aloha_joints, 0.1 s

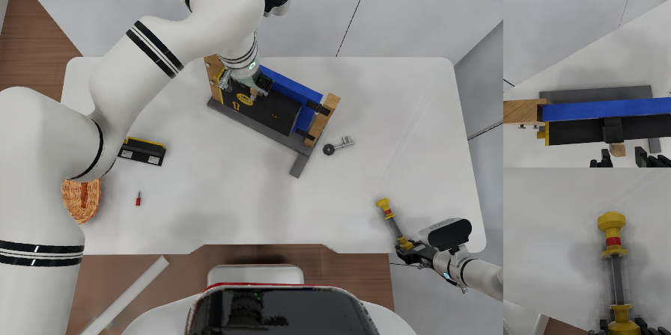R joints 12 49 -177 -99 -24 10 100, 148 -398 21, 24 10 -97, 35 -93 -1, 34. L joints -99 -92 120 39 103 87 164, 467 6 303, 22 -14 -97, -49 -87 1, 32. Camera 147 19 872, 25 -1 -97, -2 -100 1
[-1.722, -1.613, 2.093, 0.681, 1.798, 1.526, 2.868, 0.53, 0.202, 0.862, -3.087, -1.726, -0.412, 0.173, 1.746, 0.56]

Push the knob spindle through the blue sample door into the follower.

[-1.669, -1.592, 2.082, 0.760, 1.779, 1.534, 2.910, 0.79, 0.212, 0.824, -3.096, -1.779, -0.391, 0.184, 1.735, 0.00]
